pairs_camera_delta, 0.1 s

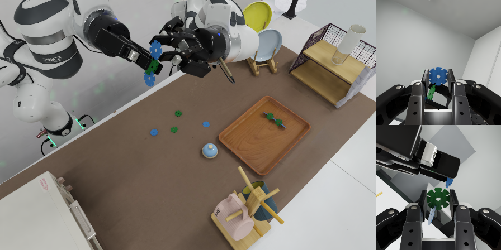R -71 -113 462, 69 56 -45, -52 -5 -85, 32. L -48 -138 442, -64 27 -72, -49 -86 12, 32. Camera 957, -1 -55 -83

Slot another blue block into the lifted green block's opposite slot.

R: position x=+0 y=+0 z=+0 rotation rx=+0.0 ry=+0.0 rz=+0.0 grip=-32 | L: position x=+0 y=+0 z=+3 rotation rx=-0.1 ry=+0.1 rz=-0.3 grip=-31
